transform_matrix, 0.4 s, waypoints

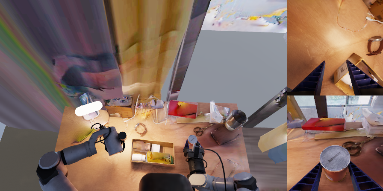R 428 -259 37, 94 0 -34, 0 -100 0, 56. L 370 198 125, 22 7 -97, 69 -72 10, 52. Camera 72 35 1328, 46 1 -89, 3 -100 0
right matrix: 0.340 0.000 0.940 0.428 0.002 -1.000 -0.001 -0.259 0.940 0.002 -0.340 0.037; gripper: 0.056
left matrix: 0.690 0.690 0.218 0.370 0.694 -0.716 0.073 0.198 0.207 0.101 -0.973 0.125; gripper: 0.052

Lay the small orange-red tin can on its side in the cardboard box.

right matrix: 0.340 -0.004 0.940 0.426 -0.001 -1.000 -0.004 -0.261 0.940 0.000 -0.340 0.036; gripper: 0.015
left matrix: 0.691 0.690 0.218 0.371 0.693 -0.717 0.073 0.198 0.207 0.100 -0.973 0.126; gripper: 0.051
